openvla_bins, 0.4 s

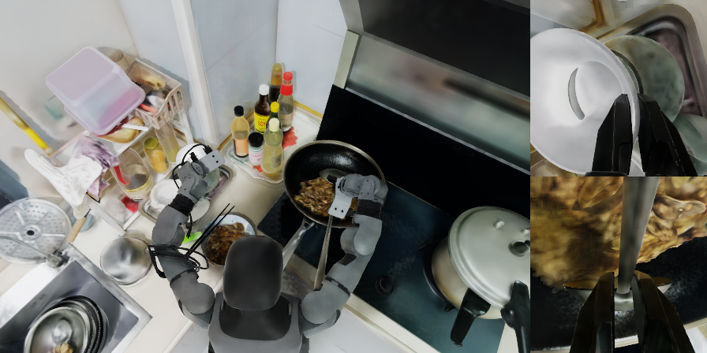R 226 40 1003, -7 12 99, -93 -37 -2, 10. L -203 -20 1045, 4 -7 100, 55 83 4, 5. Camera 1017, 1 -53 -85

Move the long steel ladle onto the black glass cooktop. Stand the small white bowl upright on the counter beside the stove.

128 125 123 129 128 127 0 127 126 125 129 128 128 0
